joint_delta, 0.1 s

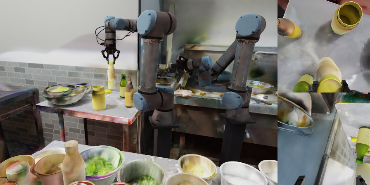R joints 129 -92 148 -222 -90 -15, 293 151 306, 75 61 -24, -66 70 -27, 80. L joints 116 -94 93 -89 -90 34, 353 582 339, 0 0 -100, 12 99 0, 39. Camera -1080 583 539, 95 -14 -29, -14 -99 1

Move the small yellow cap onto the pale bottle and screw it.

R368247572792497386475 L534556510435498130461
